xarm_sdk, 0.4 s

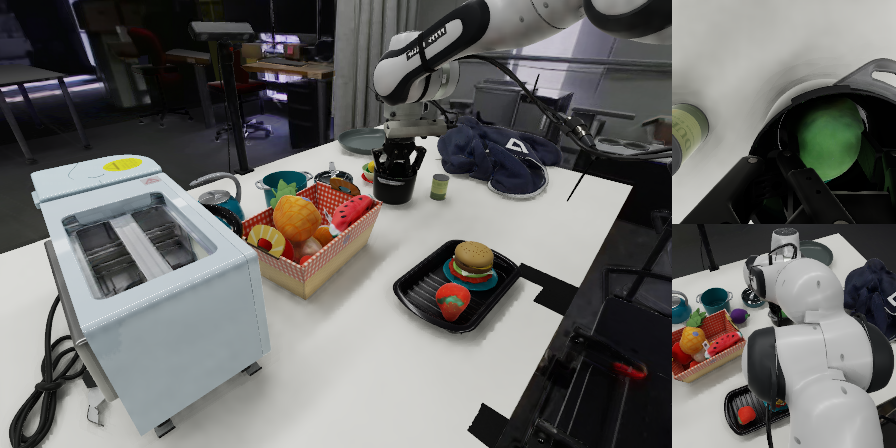R 695 -269 54, -5 4 -100, 64 77 0, 47. Camera 246 444 444, 58 -62 -53, -73 -68 0
arm.set_servo_cartesian([695.4, -268.6, 54.4, -180.0, -3.3, 140.4])
arm.set_gripper_position(451)

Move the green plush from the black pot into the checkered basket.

arm.set_servo_cartesian([693.3, -267.9, 55.4, -180.0, -3.5, 140.5])
arm.set_gripper_position(67)
